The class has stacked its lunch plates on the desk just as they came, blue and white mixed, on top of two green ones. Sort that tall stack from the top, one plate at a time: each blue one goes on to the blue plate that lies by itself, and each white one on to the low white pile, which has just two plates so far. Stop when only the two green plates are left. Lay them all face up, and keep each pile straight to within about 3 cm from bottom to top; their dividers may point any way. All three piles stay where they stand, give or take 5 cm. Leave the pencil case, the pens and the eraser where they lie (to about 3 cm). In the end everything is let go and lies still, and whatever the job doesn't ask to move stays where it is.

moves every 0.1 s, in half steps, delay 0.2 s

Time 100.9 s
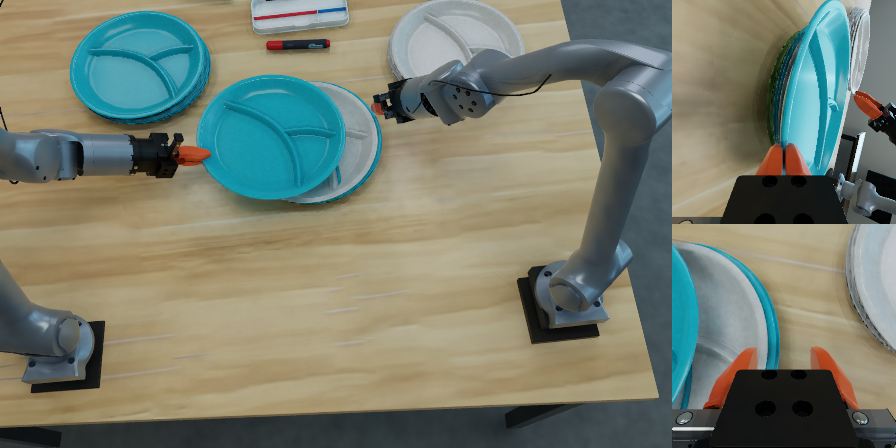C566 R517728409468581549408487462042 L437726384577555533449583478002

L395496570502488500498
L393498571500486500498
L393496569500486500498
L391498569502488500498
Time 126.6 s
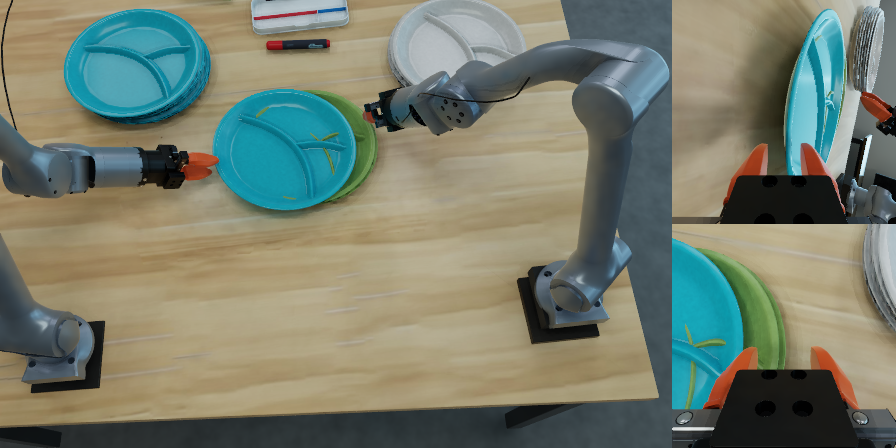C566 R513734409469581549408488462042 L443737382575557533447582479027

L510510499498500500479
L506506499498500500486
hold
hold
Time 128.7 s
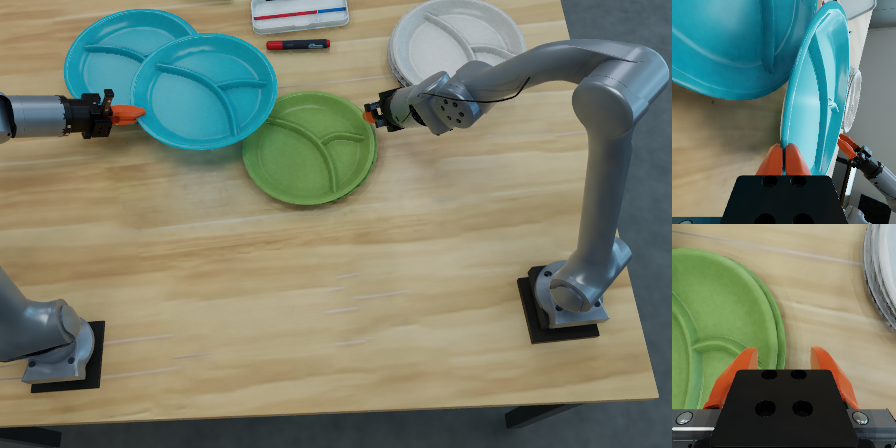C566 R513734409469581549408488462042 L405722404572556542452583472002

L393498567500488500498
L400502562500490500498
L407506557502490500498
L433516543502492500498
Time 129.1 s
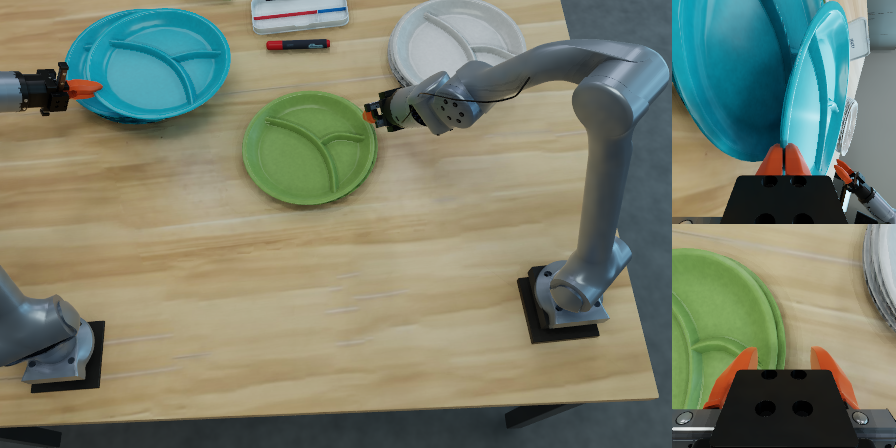C566 R513734409469581549408488462042 L385722417568556547454583468002

L455524532500494500498
L481526519
L496526512
L507518509
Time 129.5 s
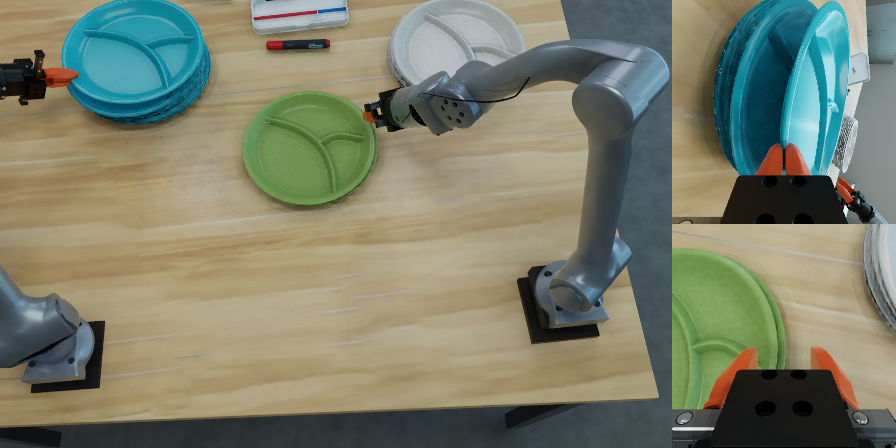C566 R513734409469581549408488462042 L375727424566556550455583466002

L511510508
L507502507
L505500505
hold
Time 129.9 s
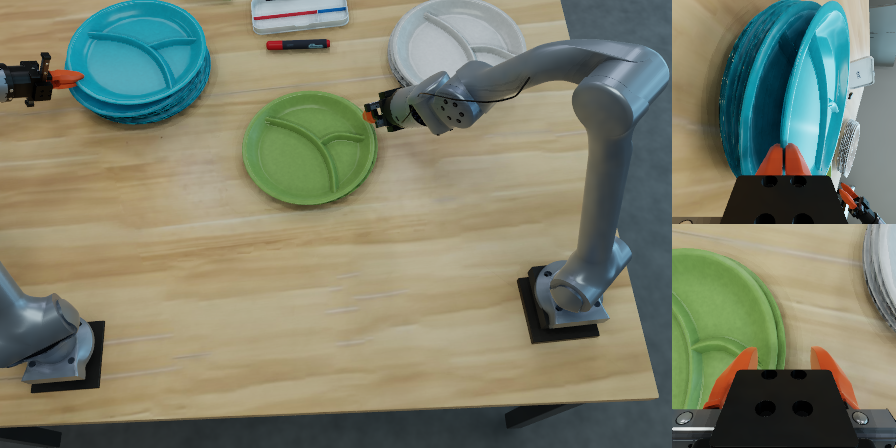C566 R513734409469581549408488462042 L377729425566556550455583466002

hold
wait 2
R502492498 L500498500499500504514
R505486497 L500498500497500508506
R505470495500500500516 L498492498492500515506
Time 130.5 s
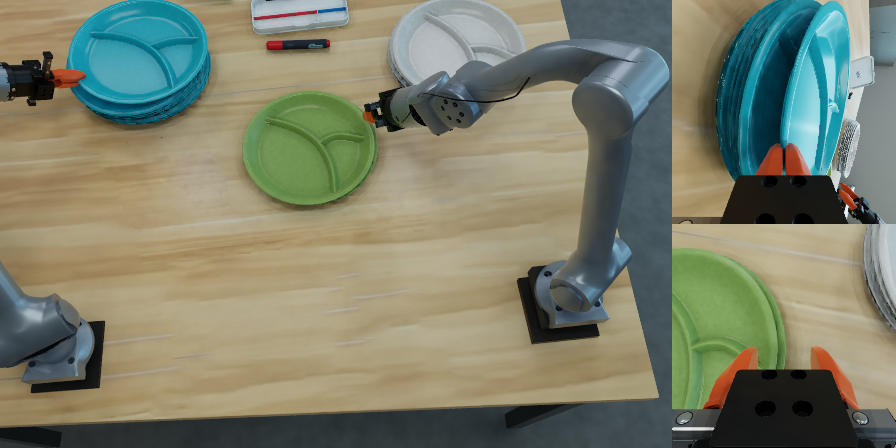C566 R514733408469581549408488462042 L377730426566557549454582466005

R507458491500500500516 L496490497487500520500
R508444489500500500525 L489482492487502520508
R510440487500500500518 L480480487485502522506
R507442491502502502521 L468470481490500517508
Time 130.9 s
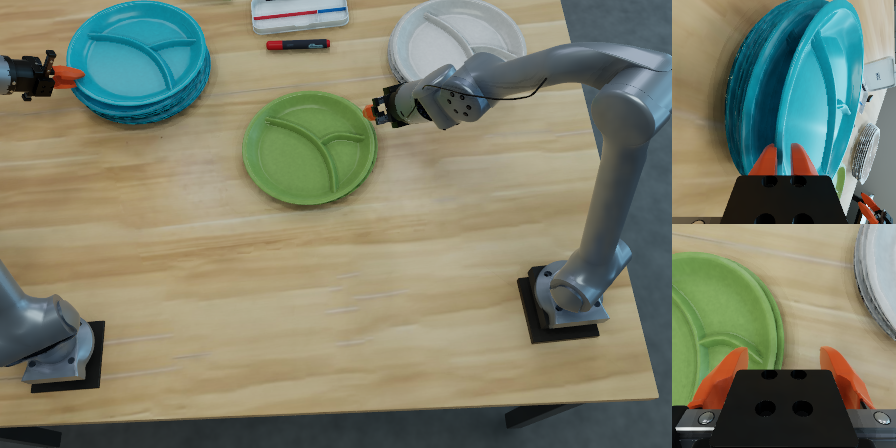C566 R516726406470582548408488462065 L376728424558569543445572459013

R507450491502502502513 L465462477494500511505
R505464493502500500511 L460454472497500508517
R503476496502500500505 L466444471501500504515
R500488498 L476434472502498502534
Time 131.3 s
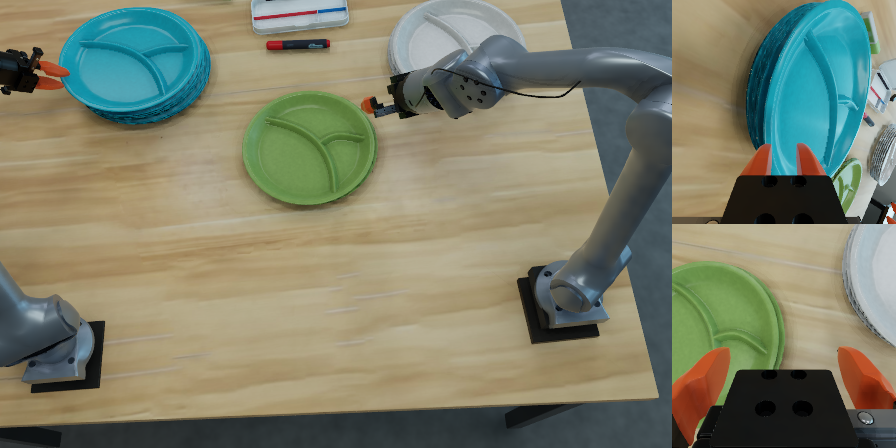C566 R518716404469581549408488463088 L370721419552577538438564455027

R500496500 L488426472500498500527
L495430477502500500536
L497438481502500502524
L498456488502498502520
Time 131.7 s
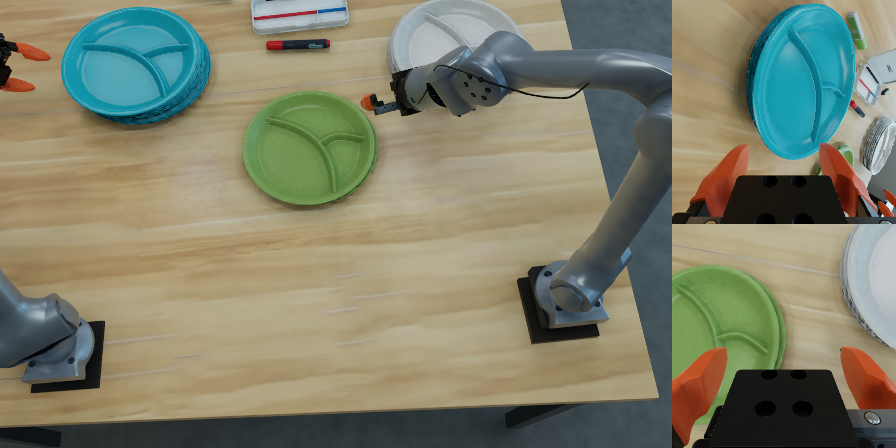C566 R518715404469581549408488463090 L367708413552577538438564455071

L497470492502498500509
L497486493500500500505
L496496499
hold
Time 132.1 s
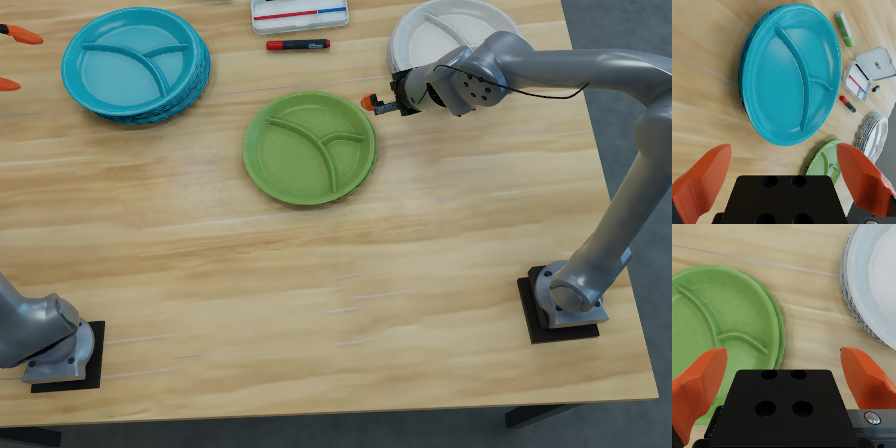C566 R518715404469581549408488463090 L367701411552576539438565455090

hold
hold
hold
hold
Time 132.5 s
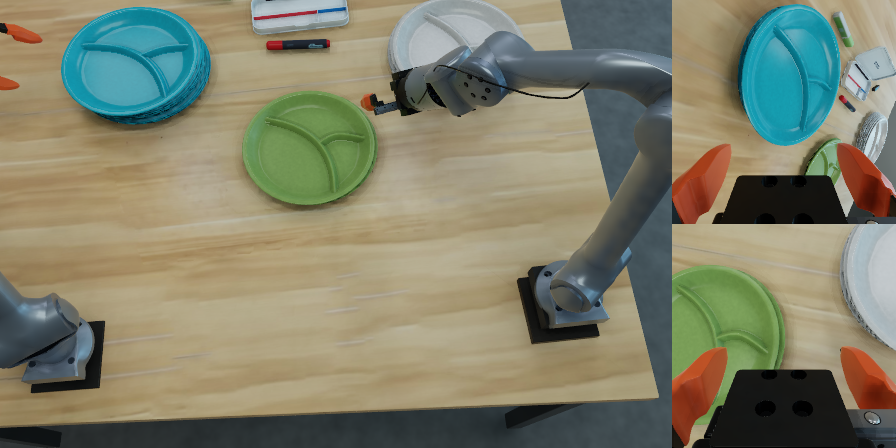C566 R518715404469581550408488463090 L367701411551576539438564455090

hold
hold
hold
hold
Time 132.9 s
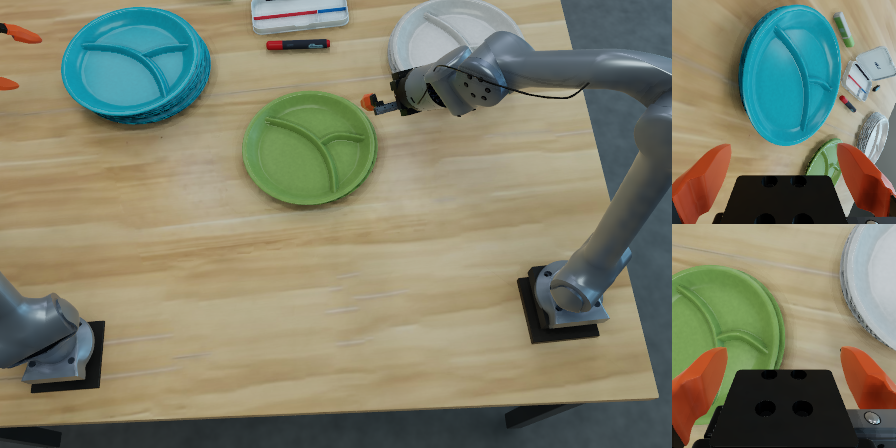C566 R518715404469581550408488463090 L367701411551577539438564455090

hold
hold
hold
hold
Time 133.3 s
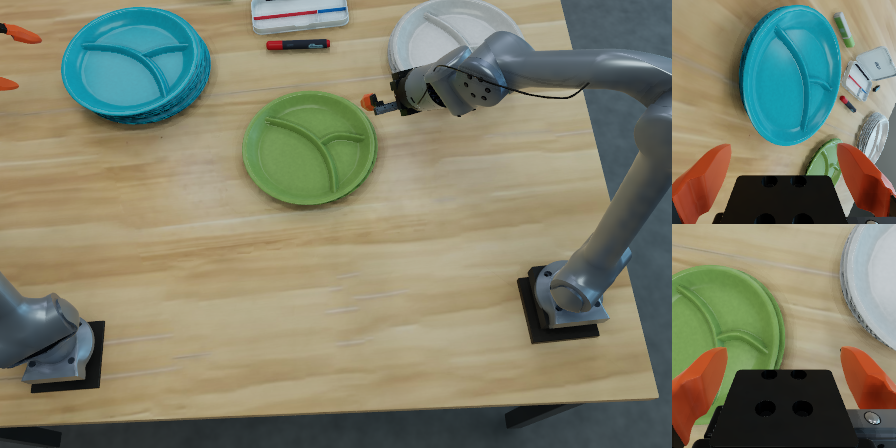C566 R518715404469581550408488463090 L367701411551577539438564455090

done
